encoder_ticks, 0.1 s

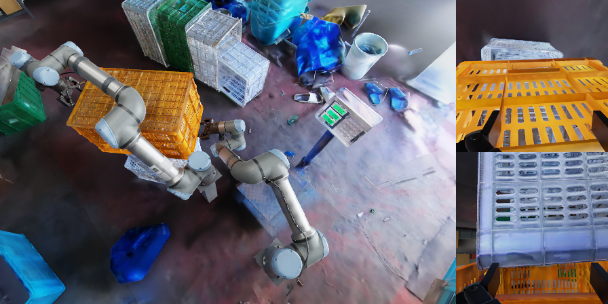R joints -14 -161 -61 5 140 151, 150 571 575, -62 69 -38, -75 -66 2, 88. L joints 196 -48 37 -73 -100 334, -289 995 844, 20 -5 -98, 73 67 12, 87. Camera -159 -108 1814, 27 31 -91, 76 -65 0
1887,211,1359,2108,3639,3761,88,4281,1500,2471,1217,906,5849,87

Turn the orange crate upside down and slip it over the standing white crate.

1889,196,1368,2120,3639,3762,88,4281,1492,2502,1195,905,5850,87
